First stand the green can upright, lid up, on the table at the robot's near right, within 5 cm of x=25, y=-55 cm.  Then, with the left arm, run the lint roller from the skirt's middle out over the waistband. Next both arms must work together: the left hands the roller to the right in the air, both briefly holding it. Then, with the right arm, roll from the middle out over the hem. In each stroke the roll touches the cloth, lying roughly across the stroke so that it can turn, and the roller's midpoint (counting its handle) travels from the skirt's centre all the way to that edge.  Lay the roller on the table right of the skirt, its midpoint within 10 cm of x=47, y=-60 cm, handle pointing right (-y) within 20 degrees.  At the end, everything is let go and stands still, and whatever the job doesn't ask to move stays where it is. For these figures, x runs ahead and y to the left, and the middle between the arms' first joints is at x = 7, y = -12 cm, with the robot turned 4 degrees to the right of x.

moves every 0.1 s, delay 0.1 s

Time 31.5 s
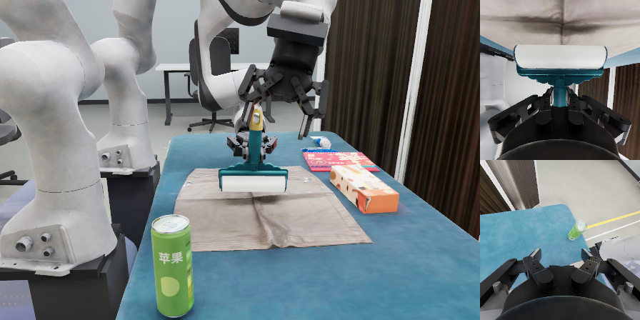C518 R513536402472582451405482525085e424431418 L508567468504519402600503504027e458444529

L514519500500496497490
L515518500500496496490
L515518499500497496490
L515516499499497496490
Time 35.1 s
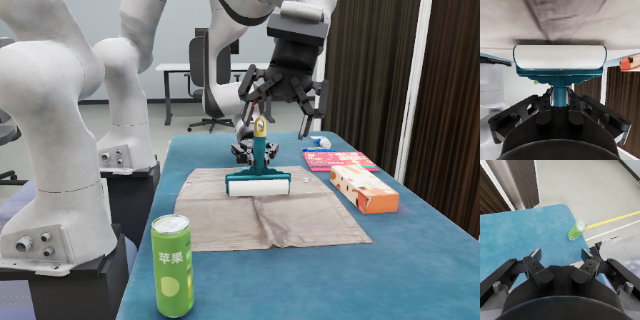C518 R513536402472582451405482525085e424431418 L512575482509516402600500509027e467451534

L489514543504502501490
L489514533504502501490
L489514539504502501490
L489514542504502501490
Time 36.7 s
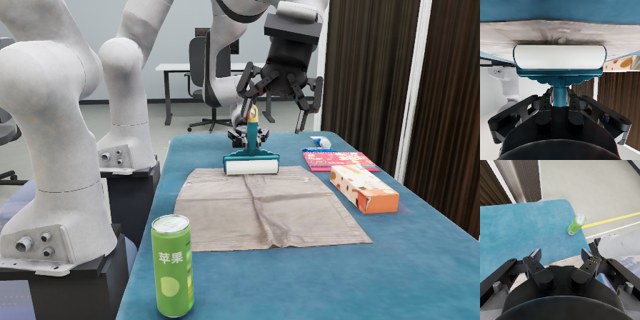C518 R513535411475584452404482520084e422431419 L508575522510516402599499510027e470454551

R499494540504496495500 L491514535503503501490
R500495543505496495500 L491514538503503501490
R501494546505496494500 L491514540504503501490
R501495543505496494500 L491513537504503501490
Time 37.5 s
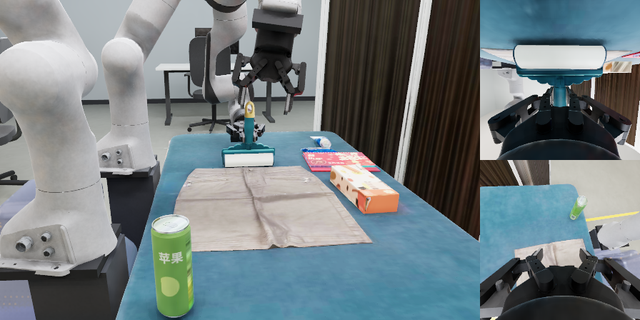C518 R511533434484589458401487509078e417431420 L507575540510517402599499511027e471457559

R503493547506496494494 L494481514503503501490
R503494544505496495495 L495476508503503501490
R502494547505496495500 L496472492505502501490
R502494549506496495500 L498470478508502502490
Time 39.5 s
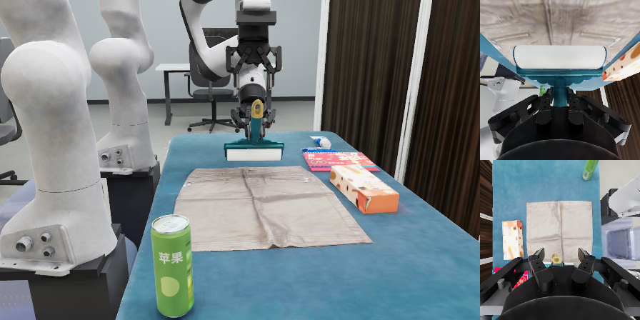C518 R508529488502596473400500493072e424432426 L510563505504556417600500504027e435434541

R505501513 L495490488504497500490
R505501512 L495490489504496501490
R505500511 L496490489504496501490
R505500511 L496490488504497500490
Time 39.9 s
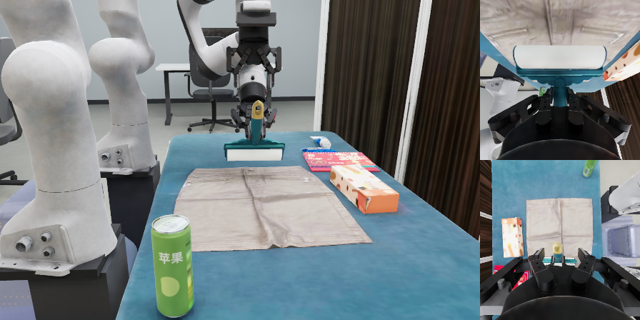C518 R508530492502597474400500493072e427432427 L510563501504559419600500504027e433433540

R505500511 L495491489503497500490
R504500508 L495491492502497500490
R504500506 L495492495502497500490
R504500504 L495492498501497500490
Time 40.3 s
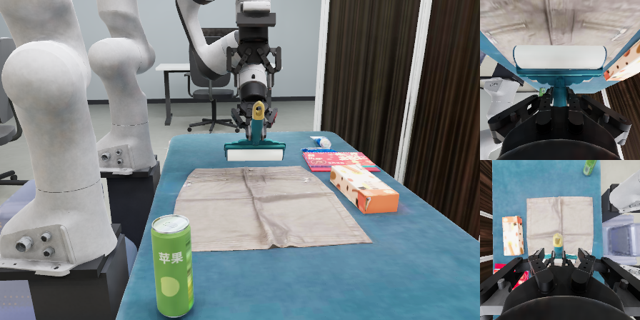C518 R508530494502597474400500493072e428432427 L510562498504561421600500504027e431433540

R504500503 L495492498501496500490
R504500503 L495492498501496500490
R503500503 L495492498501497500490
R503500503 L495492498501497500490
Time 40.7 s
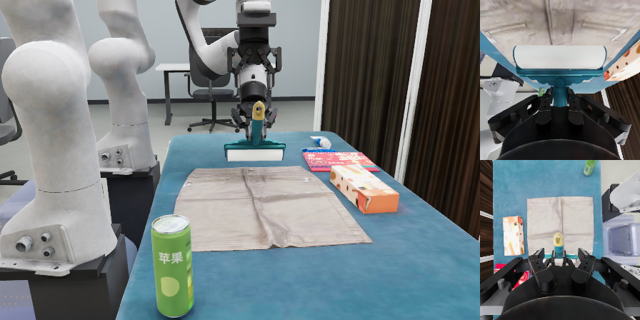C518 R509530494502596474400500493072e429433428 L510562498504561421600500505027e431433540

R502499502 L495492498501497500490
R502499502 L495492498501497500490
L495492498501497500490
L495492498501497500490
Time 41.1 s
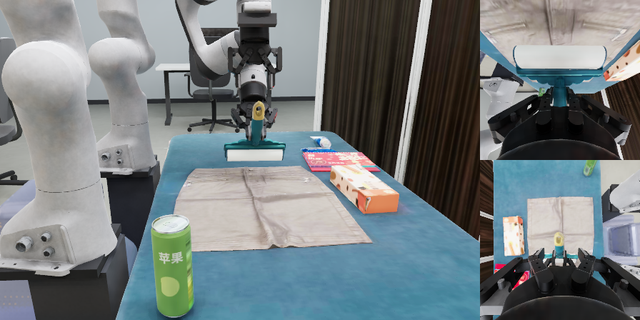C518 R509530495502596473400500493072e430433428 L510562498504561421600500505027e431433540

L495492498
L496493499
L498495500
L500497501
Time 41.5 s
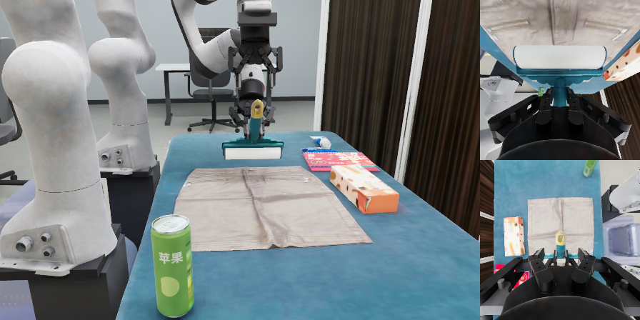C518 R510530495502596472400500493072e430433428 L509561498506561421600500507027e428432541

hold
L502502501
L502503501
L502503501
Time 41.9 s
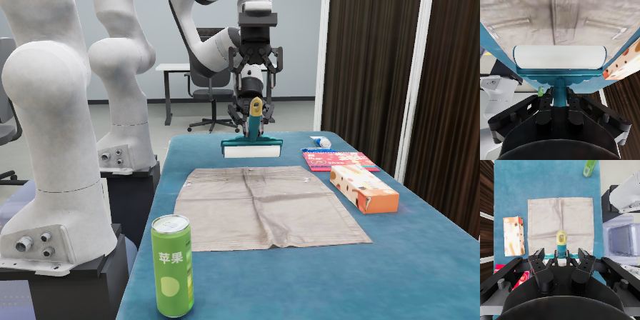C518 R510530495502596472400500493072e431433428 L509560498506561421600500508027e426432541

L503503501
L503502501
L503502501
L503502501
L503502501
L503502501
R499504499500500500493 L503502501
R499509499500500501493 L503502501
R499520498500500502492 L503502501
R499531497500501503500 L503502500
R499538495 L503502500
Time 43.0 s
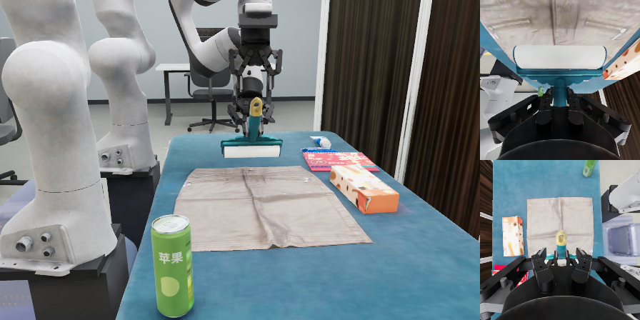C518 R510531495501596472400499493064e431433428 L509560498507561421600500508027e426432541

R500540495 L502502500
R501536496502501501500 L502502500
R502531495 L502502500
R503525495 L502502500
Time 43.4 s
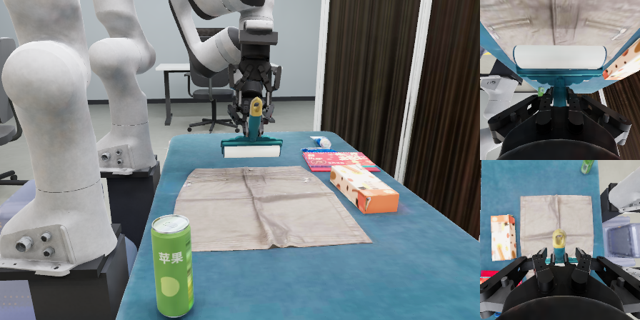C518 R508541494497595470400495494061e436434430 L509560498507561421600500508027e426432541

R504521494502500498500 L502502500
R504518494502500498500 L502502500
R504514495502500498500 L502502500
R504513496503500498500 L501502500
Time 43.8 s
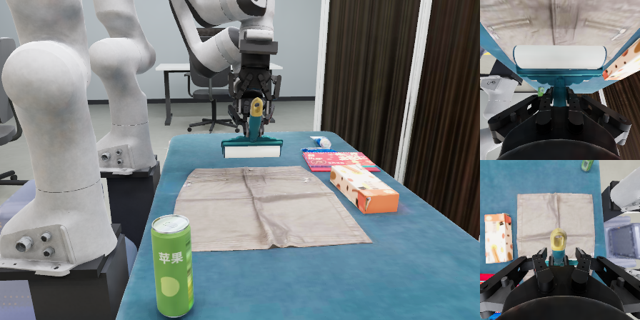C518 R508546493496595470400494494061e438435430 L509560498506561421600500508027e426432541

R505513496503500498500
R504513495503500498500
R504513495503500498500
R504512495503500498500
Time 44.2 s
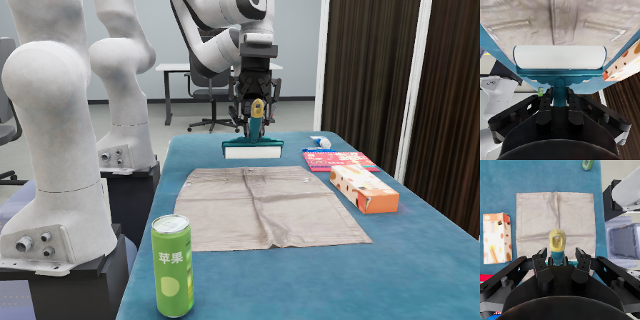C518 R508548492496595470400494494061e439435430 L509561498506562422600500508027e427432541

R504510496502500498460
R504508496502500498460
R504507497502500498460
R504507498503500498460
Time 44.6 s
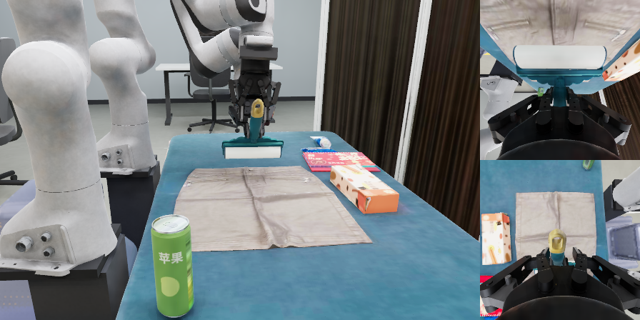C518 R508549492497595470400495494045e439435430 L509561498506562422600500508027e427432541

R502507498503501499460
R499507498502501500469 L502498501
R498507499502501500471 L502498501
R498507499502501500471 L502498501
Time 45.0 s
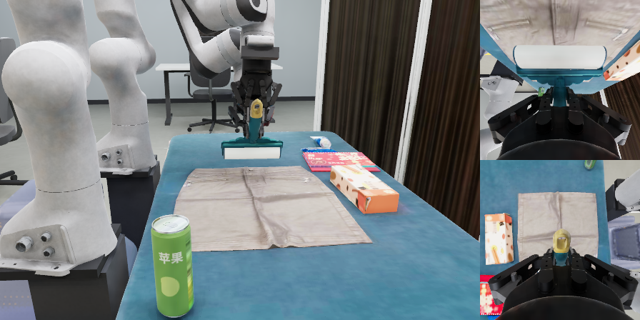C518 R509549492498595470400496494029e439435430 L509561498505561421600500507027e427432541

R498507499502501500471 L502498501
R498507499 L502498501
R498507499 L502498501
R498507499 L502498501
R498507498 L501498501
R498506498 L501497500
R498506498 L501497500
R498506498 L501497500
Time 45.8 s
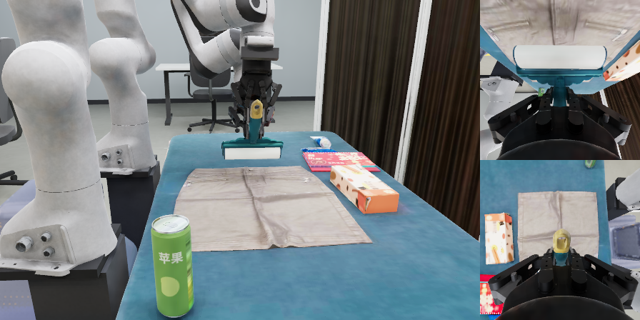C518 R509549492498596471400496494029e439435430 L509561498506562421600500507027e428432541

R498506497 L501497500
R498506497 L501497500
R498506497 L501497500
R498506497 L501497500
R498506497 L501497500
R498506497 L501497499500500500537
R498506497 L501497499500500500537
R498506497 L501497499500500500536
R499503498 L498500500500500501527
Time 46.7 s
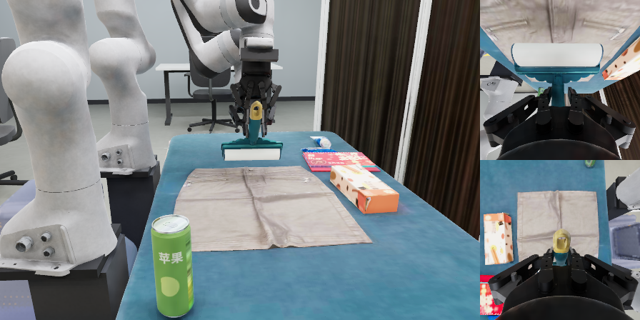C518 R509551491498596471400496494029e439435430 L510560498506561421600499507041e427432541

L495503500500500502518
R502495502 L493505500500500502509
R503494502 L492506500
R502494502 L492506499
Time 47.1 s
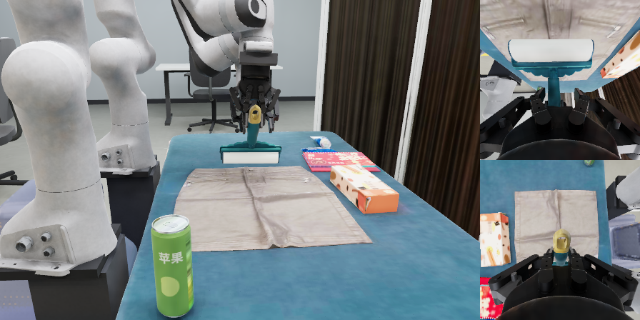C518 R508552491497596471400496495029e439435430 L511559498507561421600498507063e427432541

R502494501 L492506499
R502494501 L492506499
R502494501 L492506499
R502494501 L492507499
R502494501 L492507499
R502494501 L492503504
R502494501 L492499509
R502495501 L491491521501500502500
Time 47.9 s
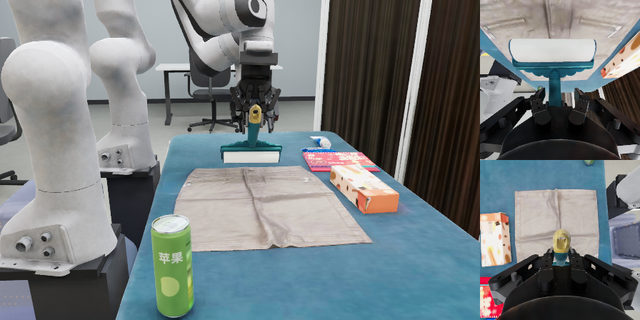C518 R509552491497596472400496495029e439435430 L511559498507561421600498507063e426432541

R501496500 L490483532502500502500
L491483528
L489482532503500501500
L486483534505500502500
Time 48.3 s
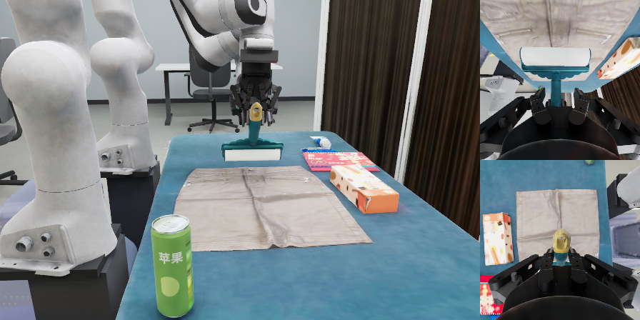C518 R509551491498596472400497495029e439435430 L511555506507562422600499508063e422432544

L484486535506500502500
R499501498498499500490 L484487539508500502500
R499501498496499500490 L483488541509500502500
R499501497495499500490 L483489542510500502500
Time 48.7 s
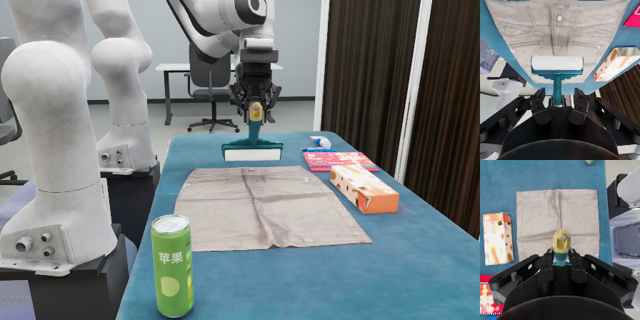C518 R509551491498596472400497495029e439435430 L509550518506566425600499508063e415431546

R500501496490499500490 L483489543510499502500
R500502495486498499490 L483489544510499502500
R501503497484498498490 L484489543510500502500
R502505500482499497490 L485489543510500502500
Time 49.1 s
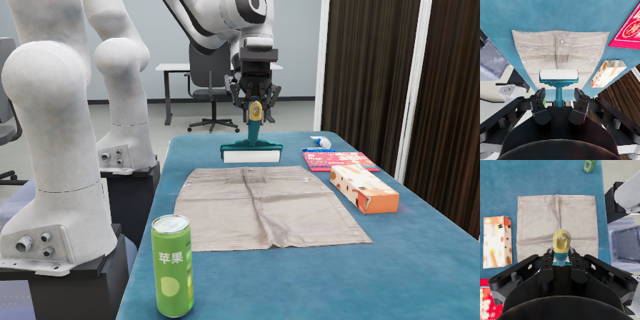C518 R509550489498594466400496494029e440435431 L506546532506573432600500508063e407432546

R503506501480500497490 L487488544510500502500
R504507501480500497490 L489488544510500502500
R505507501480500497490 L490488545511500502500
R506507501480500496490 L491488546511500502500
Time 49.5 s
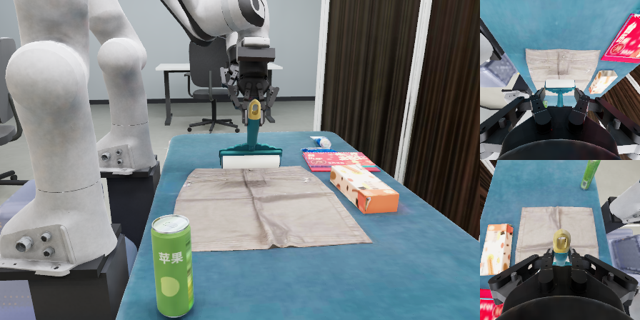C518 R508550487500587451400496493029e445437434 L502543545506580440600500509063e401432545

R506507501479500496490 L491488545511500502500
R506507501478500495490 L491488545510500502500
R507507501477500495490 L491488545510500502500
R507507501480500495490 L492489539509500502500
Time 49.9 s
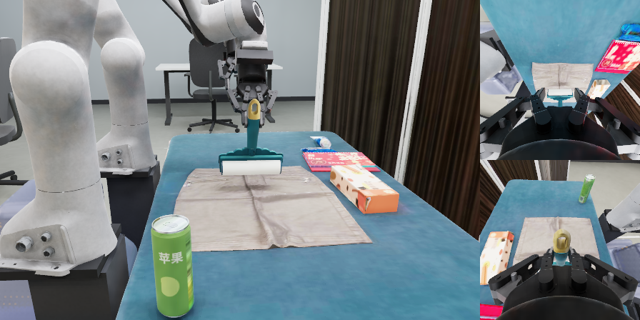C518 R508551486502577436400496492029e451441439 L499539559506585448600499509063e398433544

R508510501480500495490 L493491532508500502500
R509513500481500495490 L495493525507501502500
R508519501484500495490 L497496516505501502500
R508523502488500495490 L498499508503501502500
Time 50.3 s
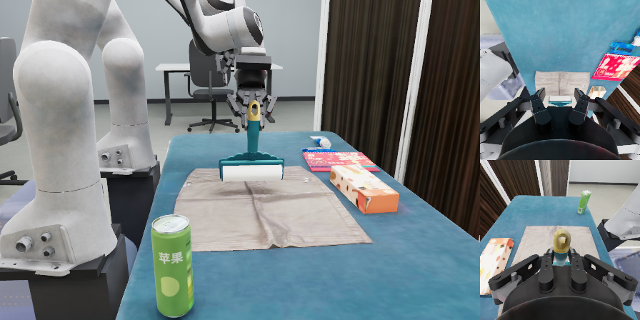C518 R508552485504566425400496492029e457446445 L497536569505589454599499510063e397433543

R507520503491500495490 L499500503
R507517502493500495490 L499501501
R507514502494500495490 L499501501
R506510502495499495490 L499501501
